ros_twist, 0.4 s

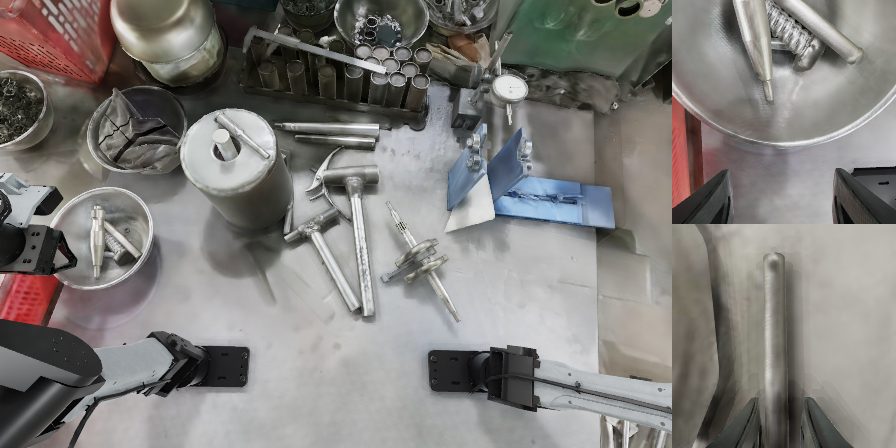R -139 -677 1, -47 -24 -85, -12 97 -21, 21. L 162 456 162, -1 -1 -100, -2 -100 1, 50. Camera 53 -2 730, 30 2 -95, 2 -100 -1

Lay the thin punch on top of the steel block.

right_twist: {linear: {x: 0.001, y: 0.001, z: -0.004}, angular: {x: 0.01, y: -0.01, z: 0.00}}
right_gripper: {position: 0.018}
left_twist: {linear: {x: 0.000, y: 0.000, z: 0.000}, angular: {x: 0.00, y: 0.00, z: 0.00}}
left_gripper: {position: 0.050}
